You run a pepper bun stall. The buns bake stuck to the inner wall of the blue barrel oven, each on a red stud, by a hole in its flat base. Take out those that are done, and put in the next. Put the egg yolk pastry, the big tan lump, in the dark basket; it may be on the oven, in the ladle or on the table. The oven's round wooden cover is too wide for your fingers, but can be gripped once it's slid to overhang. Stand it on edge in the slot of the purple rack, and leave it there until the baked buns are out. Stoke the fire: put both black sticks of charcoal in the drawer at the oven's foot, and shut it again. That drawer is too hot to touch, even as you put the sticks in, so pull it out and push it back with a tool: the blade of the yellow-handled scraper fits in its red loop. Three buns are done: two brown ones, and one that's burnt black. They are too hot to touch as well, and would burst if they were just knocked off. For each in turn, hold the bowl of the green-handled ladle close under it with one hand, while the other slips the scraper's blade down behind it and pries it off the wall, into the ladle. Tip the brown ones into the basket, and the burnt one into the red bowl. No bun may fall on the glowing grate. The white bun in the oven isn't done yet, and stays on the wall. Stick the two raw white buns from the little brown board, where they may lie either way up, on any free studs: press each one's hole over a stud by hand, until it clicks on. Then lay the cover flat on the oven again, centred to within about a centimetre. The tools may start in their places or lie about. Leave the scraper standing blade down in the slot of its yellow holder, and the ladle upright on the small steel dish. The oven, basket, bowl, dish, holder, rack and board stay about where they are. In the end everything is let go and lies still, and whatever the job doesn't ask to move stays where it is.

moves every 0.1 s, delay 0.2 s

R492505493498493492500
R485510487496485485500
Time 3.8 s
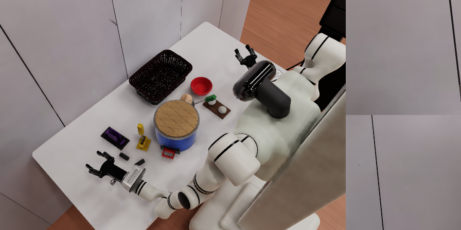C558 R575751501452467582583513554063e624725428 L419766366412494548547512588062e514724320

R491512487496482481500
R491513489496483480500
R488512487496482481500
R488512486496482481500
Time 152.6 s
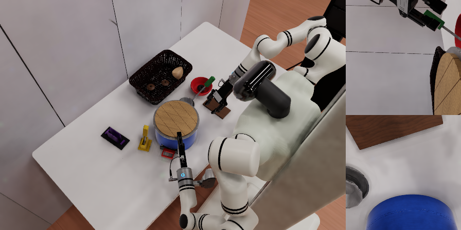C558 R535763424447580471549500413046e629692468 L503759391487500599501600500035e543717293

L502495490e498493488
L501496492500500500516e497493489
L500496491499500501516
L500496491499500501510
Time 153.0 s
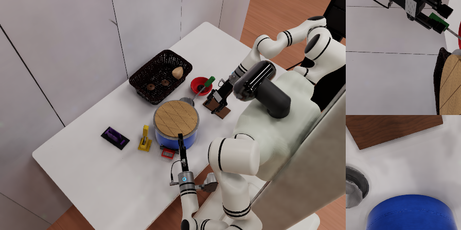C558 R535763424447580471549500413046e629692468 L504757386487500599501600500051e544714290

L501496493
L501496493
L500496493
L500497493
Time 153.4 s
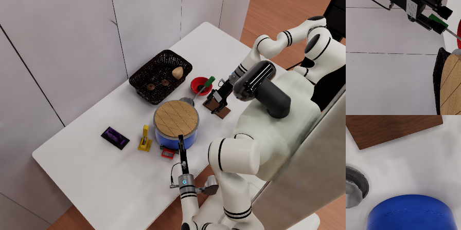C558 R535763424447580471549500413046e629692468 L504755382487501599500600499061e544712287

L500497495
L500498497
hold
hold
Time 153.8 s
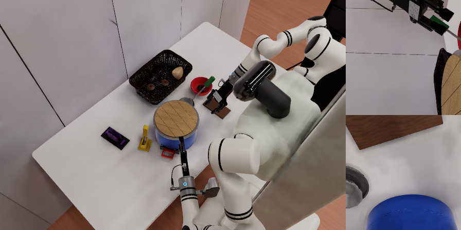C558 R535763424447580471549500413046e629692468 L504754381487501599500600499061e545711286

hold
hold
hold
hold
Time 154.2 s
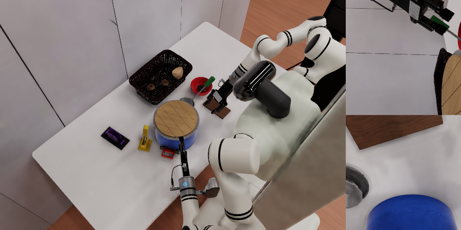C558 R535763424447580471549500413046e629692468 L504754380487501599500600499061e545711286

hold
hold
hold
hold
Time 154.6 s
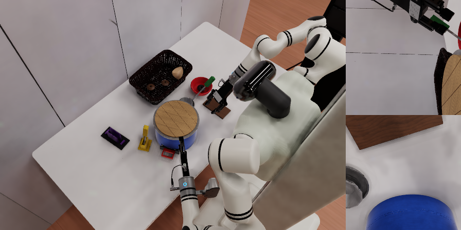C558 R535763424447580471549500413046e629692468 L504754380487501599500600499061e545711286

hold
hold
hold
hold
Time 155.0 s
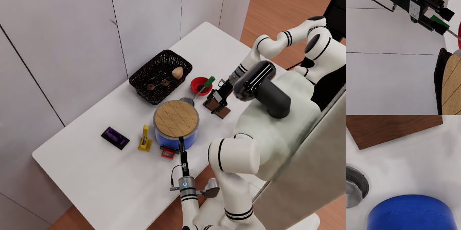C558 R535763424447580471549500413046e629692468 L504754380487501599500600499061e545711286

done
